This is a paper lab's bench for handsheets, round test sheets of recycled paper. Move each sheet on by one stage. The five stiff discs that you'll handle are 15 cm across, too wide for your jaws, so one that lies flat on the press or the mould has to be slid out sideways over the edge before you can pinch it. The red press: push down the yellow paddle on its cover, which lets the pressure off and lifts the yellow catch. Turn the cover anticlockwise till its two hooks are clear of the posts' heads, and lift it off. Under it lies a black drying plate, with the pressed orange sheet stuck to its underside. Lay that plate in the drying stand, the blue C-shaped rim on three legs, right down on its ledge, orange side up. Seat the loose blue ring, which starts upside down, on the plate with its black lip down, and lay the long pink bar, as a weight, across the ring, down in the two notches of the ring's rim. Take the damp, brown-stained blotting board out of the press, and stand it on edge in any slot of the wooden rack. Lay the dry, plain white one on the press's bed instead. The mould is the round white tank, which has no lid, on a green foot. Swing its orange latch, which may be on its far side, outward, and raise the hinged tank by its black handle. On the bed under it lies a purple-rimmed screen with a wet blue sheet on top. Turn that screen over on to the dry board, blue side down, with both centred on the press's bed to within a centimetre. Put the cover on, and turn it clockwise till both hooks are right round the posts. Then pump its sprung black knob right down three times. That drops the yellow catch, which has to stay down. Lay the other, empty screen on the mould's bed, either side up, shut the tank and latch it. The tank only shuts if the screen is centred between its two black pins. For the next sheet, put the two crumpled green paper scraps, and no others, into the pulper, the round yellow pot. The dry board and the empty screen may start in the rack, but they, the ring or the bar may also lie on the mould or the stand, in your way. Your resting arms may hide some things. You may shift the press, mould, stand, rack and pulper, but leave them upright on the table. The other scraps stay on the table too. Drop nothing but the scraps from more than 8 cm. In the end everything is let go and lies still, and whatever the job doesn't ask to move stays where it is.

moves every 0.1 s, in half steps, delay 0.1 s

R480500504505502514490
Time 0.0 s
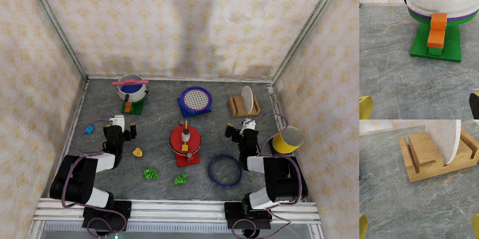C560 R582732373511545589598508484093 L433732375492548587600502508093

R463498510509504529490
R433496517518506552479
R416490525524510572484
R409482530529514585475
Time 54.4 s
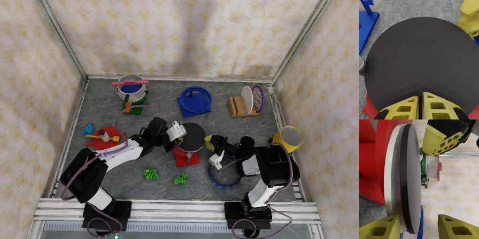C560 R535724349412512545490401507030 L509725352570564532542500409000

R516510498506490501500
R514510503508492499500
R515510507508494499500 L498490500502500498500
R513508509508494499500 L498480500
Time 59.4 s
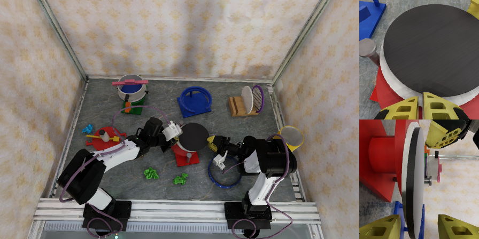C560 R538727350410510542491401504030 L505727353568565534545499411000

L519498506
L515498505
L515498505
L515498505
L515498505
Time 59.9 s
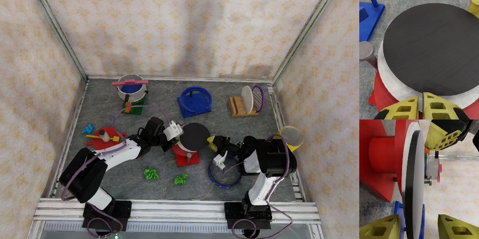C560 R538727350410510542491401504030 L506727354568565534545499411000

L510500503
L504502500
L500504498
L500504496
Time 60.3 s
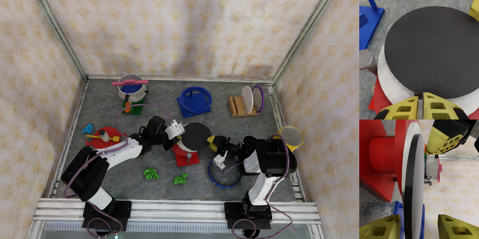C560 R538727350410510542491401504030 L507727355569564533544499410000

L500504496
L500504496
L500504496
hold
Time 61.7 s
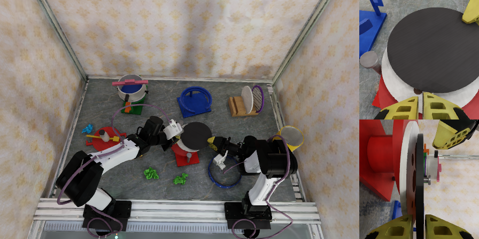C560 R538727350410510542491400504006 L506722354570563535545500411000

R502492504500500500495 L479496496
R502494504500500500495 L482496498
R502494504 L482496498
R500494504 L484494498
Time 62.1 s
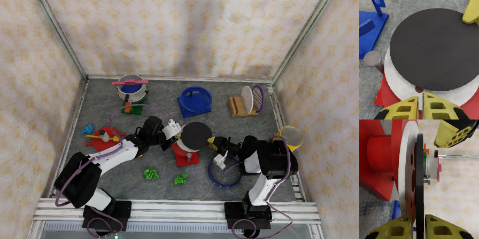C560 R538726350410510542491401504006 L505722353569563536545500411000

R500496504 L486492497
R500496504 L494490499
R500496502 L498492500
hold
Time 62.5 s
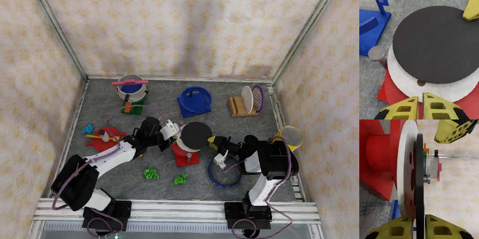C560 R539726350410510542491401505006 L503721353569562537546501411000

hold
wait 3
R502492500 L487480493
R506488499 L472462485
R514482501 L436446499502484498500
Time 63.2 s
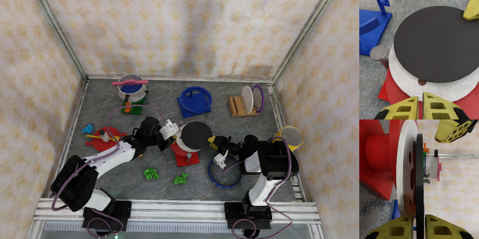C560 R539726351410510543491401505006 L502720353569562538547501412000

R522480500 L409444515500468500500
R528480497 L389458534496452502500
R532484497500494498495 L380474547492442503500
R534486495498492498495 L375480555490436503500
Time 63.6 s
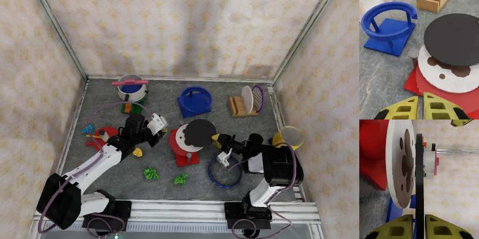C560 R544722352412510546491401504006 L489708357565556551560503420000

R533488493498490500495 L371476560492432503500
R527482489496490500495 L370468562494432501500
R519474486496488502495 L372454566498430498500
R507454485496488502495 L373438571504430496500
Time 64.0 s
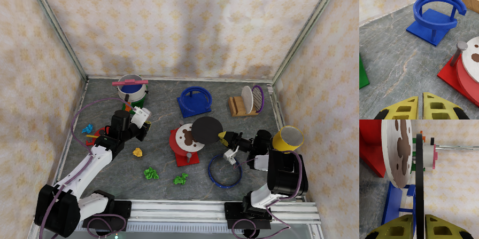C560 R551719354412511547489401504006 L469706365547559566582500442000

R499444486494490505495 L373432571508430495500
R489436489483494508495 L388440562508438495500
R485434495471498511495 L405450552506446497500
R481428510450508519495 L439468534502464498500
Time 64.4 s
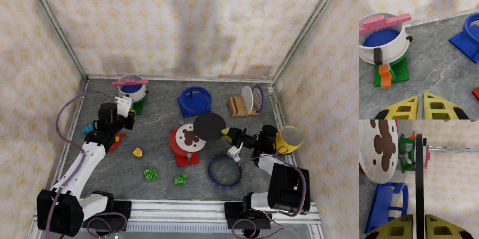C560 R552709354412511546489401502006 L451697374526555579595499470000

R480428522432516527495 L464484524500476500500
R477446533415524535495 L480496516498484502500
R478462540408532540495 L485498514496488502500
R481480546404536544495 L487498513496490502500
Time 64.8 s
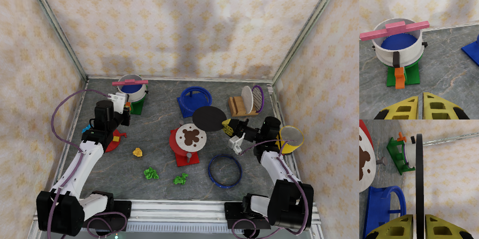C560 R549695357413512548501404526006 L447695376519554582598498479000

R483484550408540546495 L489498513496492502500
R485484554413542549495 L491496511498492502500
R486484556419542551495 L495496507
R486486558421544556495 L496498502
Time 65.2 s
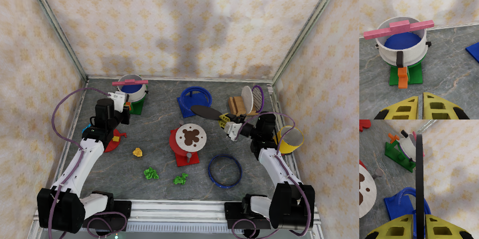C560 R546692362419518556526426562006 L445695378516555582598498482000

R486490560426544558495
R486494564428544562495
R487490568434546563495
R487484570443546566495
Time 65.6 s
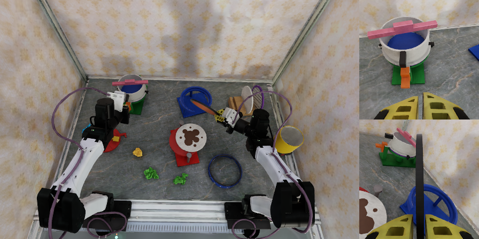C560 R543693368426522563555465576006 L445695378514555582599499484000

R487480570447546570495
R487478570453546573495
R487476570455546575495
R485474568462546578495
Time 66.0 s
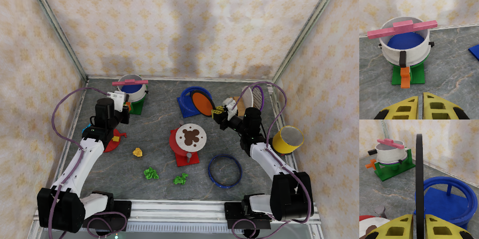C560 R541695375433524571574509567006 L445695378514555582599499484000

R485472570464544580495
R487474570468544582495
R487474568471542585495
R487476566475542587495
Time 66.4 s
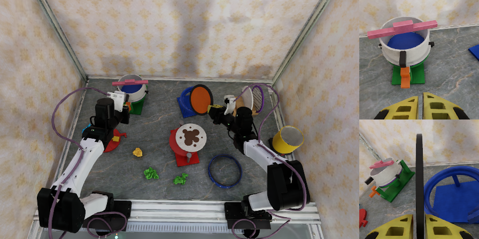C560 R538698382441523577575551542006 L445695378514555582599499484000

R486478564479540589495
R486482564481540592495
R486484564484540594495
R486496562488538596495
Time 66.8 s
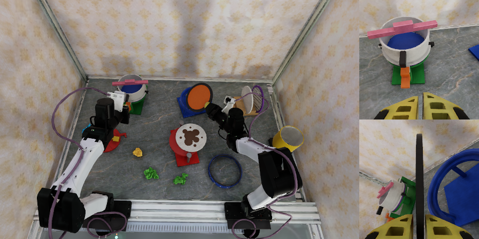C560 R537704389449520584556582514006 L445695378514555582599499484000

R486508560492536595495
R489520551499530585495
R492524541503526572495
R495516531512520555495
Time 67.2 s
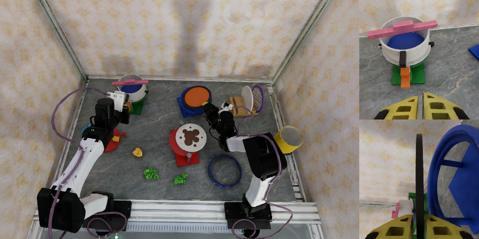C560 R535716396457517589522597492006 L445695378514555582599499484000

R495510525518516540495
R494500519523510528495
R493496513524508520495
R493486509522506514495
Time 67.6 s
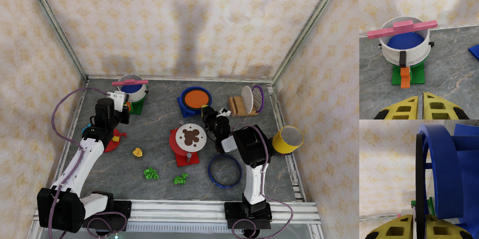C560 R535725399461512591506599489006 L445695378514555582599499484000

R492482505519504510495
R492478505517504506495
R492478505515504507495
R494478505515504507495
